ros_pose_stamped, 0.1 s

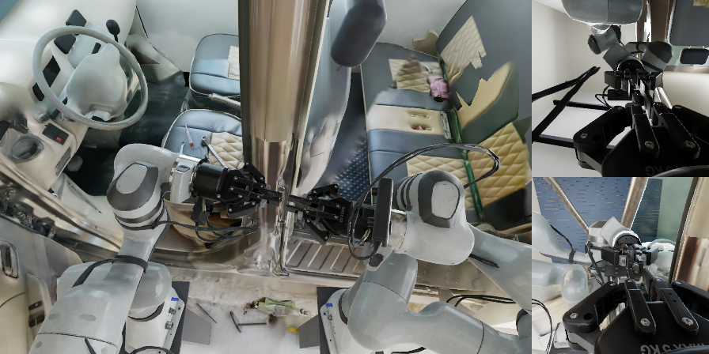R 141 -85 626, 24 97 0, 97 -24 -1, 18. L 150 -48 631, -24 -97 0, 97 -24 -1, 12. Camera -132 -24 1215, 49 0 -87, 3 -100 2
right_pose: {position: {x: 0.1408, y: -0.0849, z: 0.6262}, orientation: {x: -0.558, y: -0.434, z: -0.556, w: 0.437}}
right_gripper: {position: 0.0182}
left_pose: {position: {x: 0.1498, y: -0.0478, z: 0.6312}, orientation: {x: 0.555, y: 0.439, z: -0.559, w: 0.432}}
left_gripper: {position: 0.0125}

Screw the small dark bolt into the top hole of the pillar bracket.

right_pose: {position: {x: 0.1408, y: -0.0832, z: 0.6270}, orientation: {x: -0.559, y: -0.433, z: -0.557, w: 0.436}}
right_gripper: {position: 0.0177}
left_pose: {position: {x: 0.1502, y: -0.0500, z: 0.6311}, orientation: {x: 0.556, y: 0.436, z: -0.559, w: 0.435}}
left_gripper: {position: 0.0001}
